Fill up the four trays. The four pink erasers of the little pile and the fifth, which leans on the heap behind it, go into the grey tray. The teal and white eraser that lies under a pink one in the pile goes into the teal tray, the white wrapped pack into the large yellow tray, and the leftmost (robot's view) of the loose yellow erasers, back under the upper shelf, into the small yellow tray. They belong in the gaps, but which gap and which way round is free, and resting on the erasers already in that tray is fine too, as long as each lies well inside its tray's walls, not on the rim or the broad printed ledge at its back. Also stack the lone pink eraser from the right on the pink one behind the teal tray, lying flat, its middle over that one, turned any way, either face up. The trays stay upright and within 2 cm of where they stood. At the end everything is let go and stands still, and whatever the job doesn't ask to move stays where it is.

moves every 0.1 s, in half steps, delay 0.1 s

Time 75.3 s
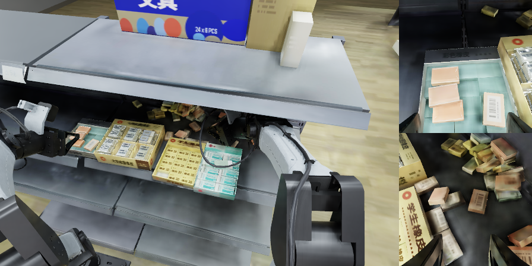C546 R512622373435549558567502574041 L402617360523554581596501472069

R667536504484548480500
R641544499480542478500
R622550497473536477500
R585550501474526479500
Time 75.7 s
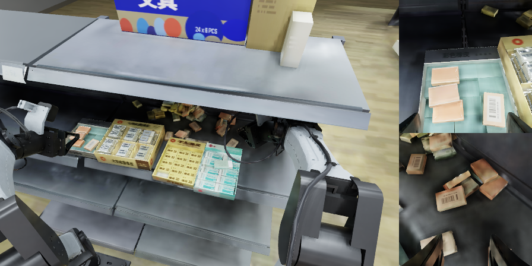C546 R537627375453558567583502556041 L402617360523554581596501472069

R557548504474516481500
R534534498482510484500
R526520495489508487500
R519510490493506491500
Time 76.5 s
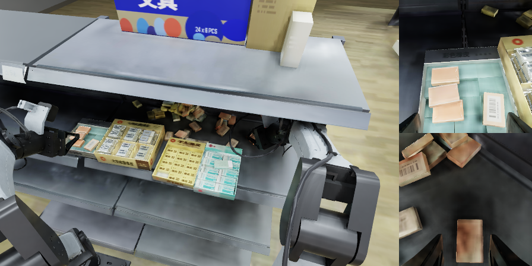C546 R545634375463569562587502549041 L402617360523554581596501472069

R510498499
R506496499
R502494500
R500494500
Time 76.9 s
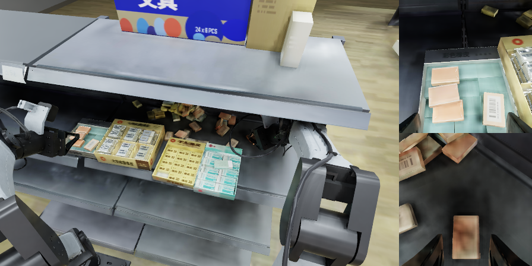C546 R546634375466571562588500548041 L402617360523554581596501472069

R500494498
R500494498
R498494500
R498494498
R498494498
R500494498
hold
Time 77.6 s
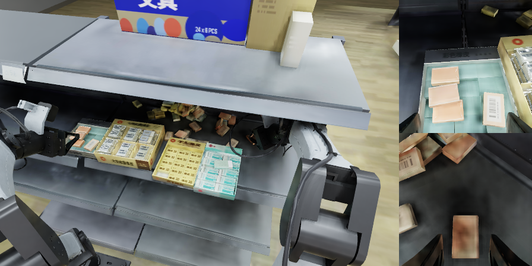C546 R546634375466570562588500548041 L402617360523554581596501472069

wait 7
R496508502
R497512506
R497518508498502500500
R497522510
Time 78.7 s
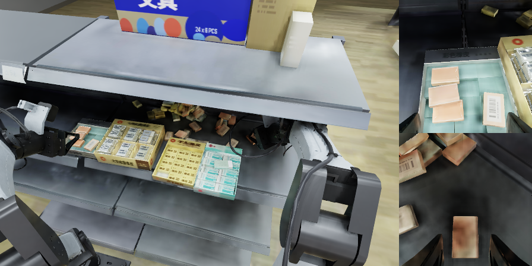C546 R546633375466570563588499548041 L402617360523554581596501472069

R495528511
R493534513494502501500
R493536511492502501500
R493540513492502501500
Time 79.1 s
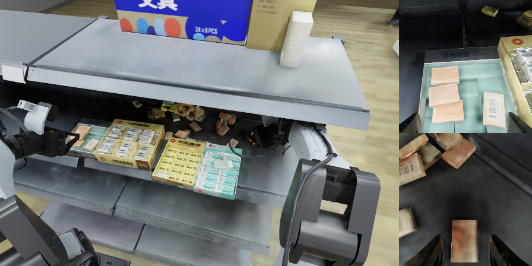C546 R545633376466569564587498548041 L402617360523554581596501472069

R496540515492502501500
R495536513494502501500
R495536513494502501500
R493538513494502501500
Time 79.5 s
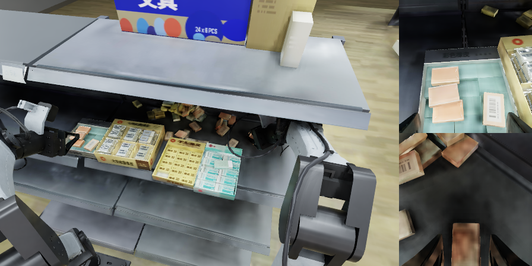C546 R544635377466570563587499549041 L402617360523554581596501472069

R495538511494502501500
R497534506492502501500
R500526504492502499500
R500524504494502499500
